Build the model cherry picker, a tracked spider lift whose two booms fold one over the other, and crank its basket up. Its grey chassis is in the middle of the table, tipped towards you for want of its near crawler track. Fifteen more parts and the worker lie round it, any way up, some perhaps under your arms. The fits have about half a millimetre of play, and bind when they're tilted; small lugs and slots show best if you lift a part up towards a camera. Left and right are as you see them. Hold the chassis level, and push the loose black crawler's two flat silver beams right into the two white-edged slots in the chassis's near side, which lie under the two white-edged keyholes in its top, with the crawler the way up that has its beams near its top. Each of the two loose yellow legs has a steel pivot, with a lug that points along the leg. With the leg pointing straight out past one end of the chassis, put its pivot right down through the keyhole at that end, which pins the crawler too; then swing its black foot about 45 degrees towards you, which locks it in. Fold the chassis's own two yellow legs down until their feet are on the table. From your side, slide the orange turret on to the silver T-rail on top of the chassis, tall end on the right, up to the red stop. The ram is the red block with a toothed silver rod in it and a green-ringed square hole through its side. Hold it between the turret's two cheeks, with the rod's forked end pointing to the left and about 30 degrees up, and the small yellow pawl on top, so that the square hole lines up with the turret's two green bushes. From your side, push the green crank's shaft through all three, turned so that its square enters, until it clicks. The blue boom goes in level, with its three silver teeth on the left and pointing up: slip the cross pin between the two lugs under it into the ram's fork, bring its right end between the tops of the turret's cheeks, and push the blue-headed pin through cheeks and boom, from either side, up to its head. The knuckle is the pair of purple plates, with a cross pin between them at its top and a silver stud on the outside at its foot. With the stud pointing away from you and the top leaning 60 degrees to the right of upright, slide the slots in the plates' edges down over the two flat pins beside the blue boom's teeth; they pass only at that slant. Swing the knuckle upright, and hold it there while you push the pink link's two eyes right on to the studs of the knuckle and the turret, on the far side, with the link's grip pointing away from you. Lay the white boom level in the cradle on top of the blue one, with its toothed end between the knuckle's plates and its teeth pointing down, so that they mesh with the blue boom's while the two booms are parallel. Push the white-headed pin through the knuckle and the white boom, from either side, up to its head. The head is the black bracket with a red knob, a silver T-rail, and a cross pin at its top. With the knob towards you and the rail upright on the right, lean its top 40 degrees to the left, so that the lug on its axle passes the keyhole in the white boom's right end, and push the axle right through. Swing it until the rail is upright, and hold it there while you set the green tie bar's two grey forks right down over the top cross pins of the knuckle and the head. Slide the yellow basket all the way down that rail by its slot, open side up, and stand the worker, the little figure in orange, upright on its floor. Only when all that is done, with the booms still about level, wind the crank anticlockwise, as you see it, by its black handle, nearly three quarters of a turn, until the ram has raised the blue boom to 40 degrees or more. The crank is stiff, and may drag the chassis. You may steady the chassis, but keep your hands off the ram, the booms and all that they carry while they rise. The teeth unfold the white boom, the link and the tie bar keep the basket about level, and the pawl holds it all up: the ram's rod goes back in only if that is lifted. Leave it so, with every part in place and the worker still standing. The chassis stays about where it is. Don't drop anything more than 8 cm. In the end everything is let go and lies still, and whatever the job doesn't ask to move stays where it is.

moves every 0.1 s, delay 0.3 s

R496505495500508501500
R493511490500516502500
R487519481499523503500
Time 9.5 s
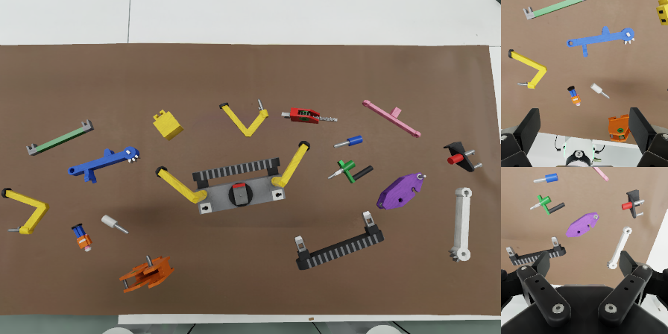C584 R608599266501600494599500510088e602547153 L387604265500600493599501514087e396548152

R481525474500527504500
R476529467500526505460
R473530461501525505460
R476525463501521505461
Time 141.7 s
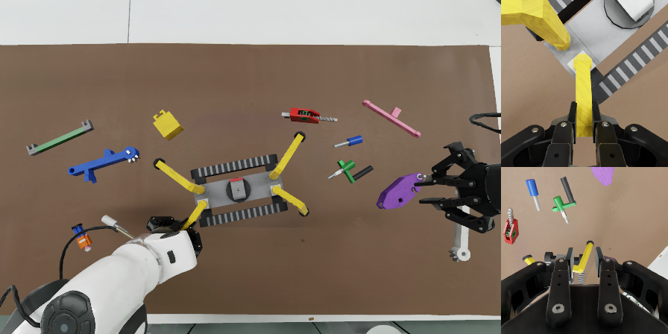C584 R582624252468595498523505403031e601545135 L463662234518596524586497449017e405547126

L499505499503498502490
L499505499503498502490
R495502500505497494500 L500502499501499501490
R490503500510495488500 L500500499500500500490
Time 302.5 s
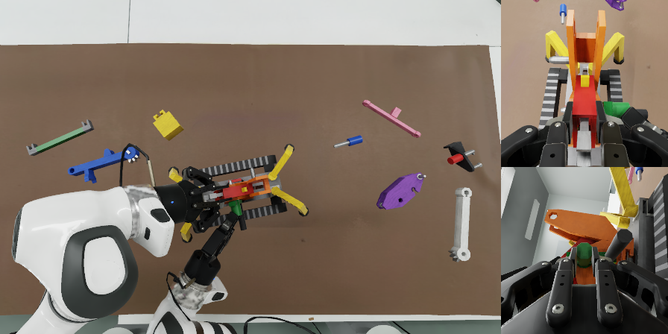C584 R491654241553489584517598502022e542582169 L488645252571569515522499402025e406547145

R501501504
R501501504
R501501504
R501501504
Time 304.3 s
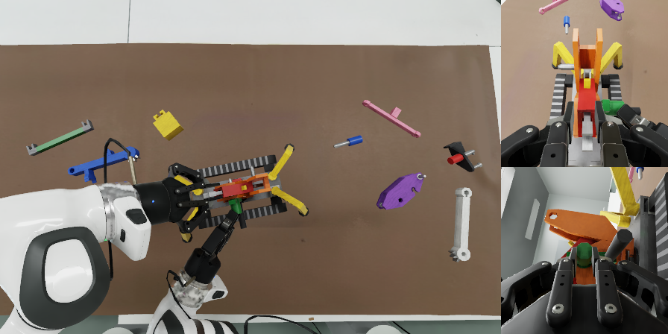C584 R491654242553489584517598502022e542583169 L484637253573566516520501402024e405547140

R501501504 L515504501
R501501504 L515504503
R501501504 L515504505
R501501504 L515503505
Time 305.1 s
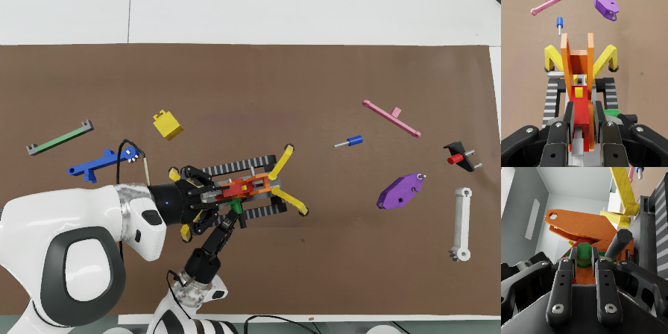C584 R491654242553489584517598502022e542583169 L489639252574566513518500402024e406547142

R501501504 L506499502
R501501504 L506499502
R501501504 L505499502
R501501504 L503500501
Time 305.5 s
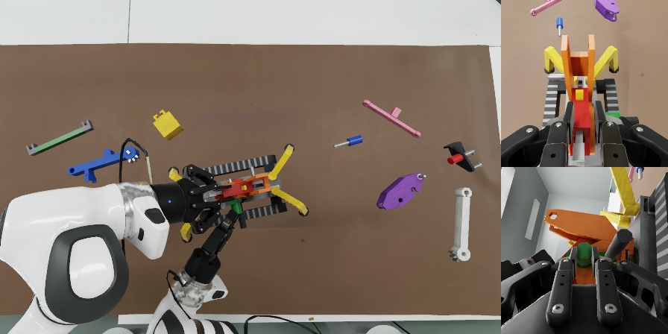C584 R491654242553489584517598502022e542583169 L490639252574566513518500402024e406547143

R501501504
R501501504 L499502501
R501501504 L498501500
R501501504
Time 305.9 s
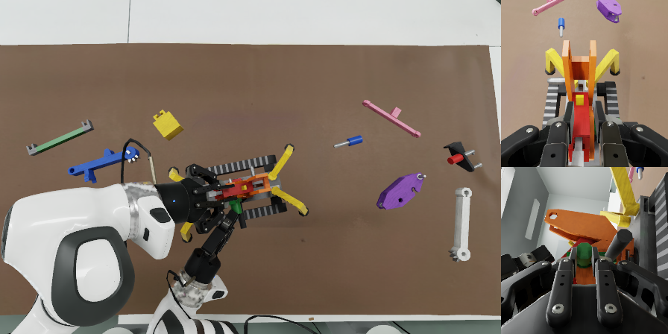C584 R491654242553489584517598502022e542583169 L491638253573567514520499402024e406547143

R501501504
R501501504
R501501504
R501501504
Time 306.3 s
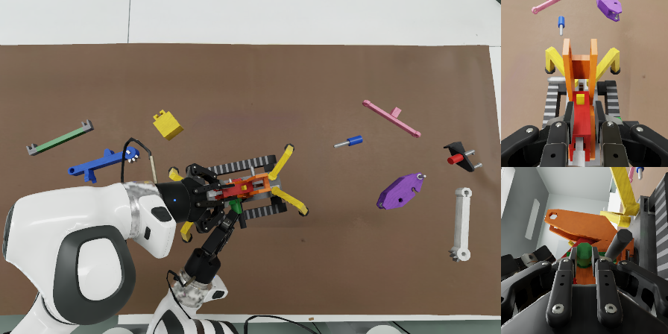C584 R491654242553489584517598502022e542583169 L491639253572568514519499402024e406547144

R501501504
R501501504
R501501504
R501501504 L502502500
R501501504 L506506501500500499500
R501501504 L509509502
R501501504 L512511502501500498500
R501501504 L515512502
R501501504 L516511503501501497500
R501501504 L515508503501501497500
R501501504 L513506504502501497500
R501501504 L512505504502501497500
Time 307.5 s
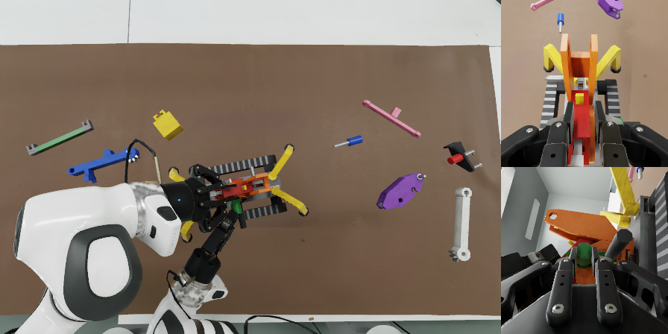C584 R491654242553489584517598502022e542583169 L493642253572568514520499402024e407548146

R501501504 L512505504502501497500
R501501504 L512505503502501497500
R501501504 L512505503502501497500
R501501504 L512505503502501497500
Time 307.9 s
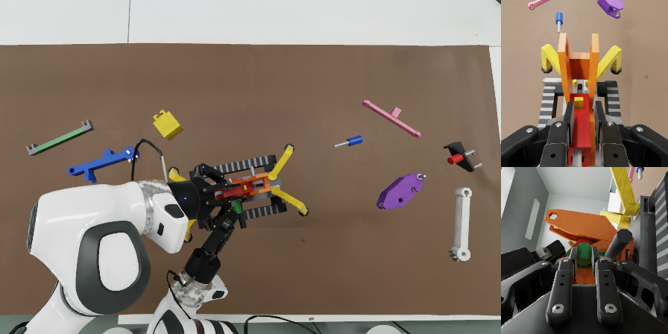C584 R491654242553489584517598502022e542583169 L495644253572568513519498402024e407548148

R501501504 L510504502502500497500
R501501504 L508503502502500497500
R501501504 L507502502502500497500
R501501504 L506501501502501498500
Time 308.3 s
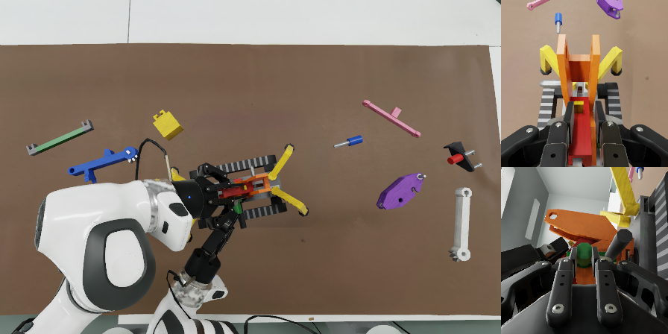C584 R491654242553489584517598502022e542583169 L496645254572568513519498402024e407548150

R501501504 L506501501502501498500
R501501504 L506501501
R501501504 L504501501
R501501504 L502500501
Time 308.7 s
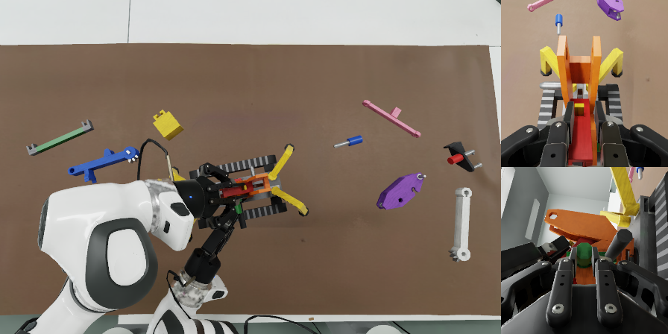C584 R491654242553489584517598503022e542583169 L497645254573567513519498402024e407549151

R501501504
R501501504
R501501504
R501501504 L499500500500500500476
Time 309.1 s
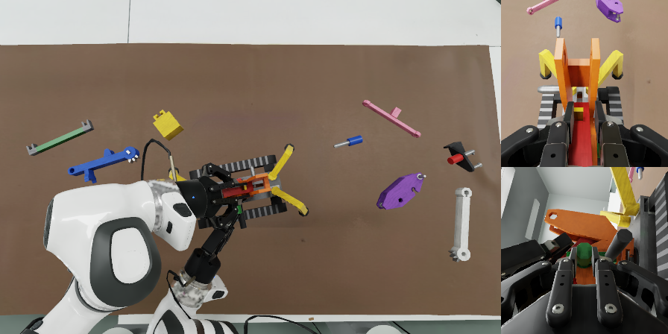C584 R491654242553489584517598503022e542583169 L498645254574566513519499402024e408549151

R501501504 L499500500500500500476
R501501504 L499500500500500500477
R502501505 L501500496499501500491
R502501505 L501500496499501500491
